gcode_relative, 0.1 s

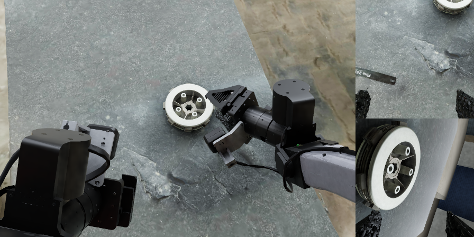R 381 -142 80, 75 49 -45, 33 32 89, 62. L 247 102 201, 46 -21 -86, -42 -91 0, 81. Camera 95 21 700, 40 -11 -91, -26 -96 0

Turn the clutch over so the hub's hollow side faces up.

T1 G91 G1 X-5.8 Y-3.5 Z18.9 A-0.1 B0.2 C0.0 S62.0
T2 G91 G1 X0.0 Y0.0 Z0.0 A0.0 B0.0 C0.0 S81.0
